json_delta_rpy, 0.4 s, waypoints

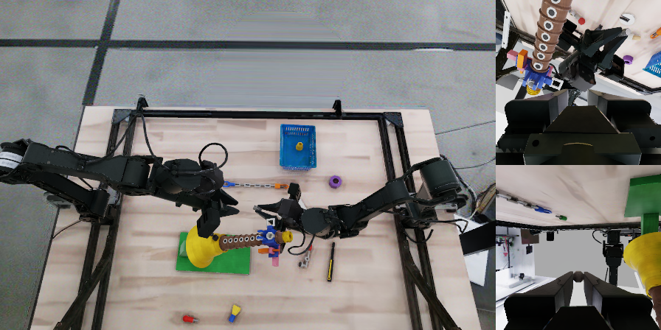R -4 -7 108, 34 90 -26, -93 35 0, 11. L -42 62 252, -7 -82 -56, 92 17 -36, 22. Camera -296 25 1045, 42 0 -91, 1 -100 0

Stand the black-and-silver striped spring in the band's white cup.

{"right": {"position": {"x": -0.1, "y": 0.0, "z": -0.1}, "grip": 0.00}, "left": {"position": {"x": 36.8, "y": -22.4, "z": -50.4}, "rotation": {"roll": -2.2, "pitch": 25.9, "yaw": 8.5}, "grip": 0.29}}
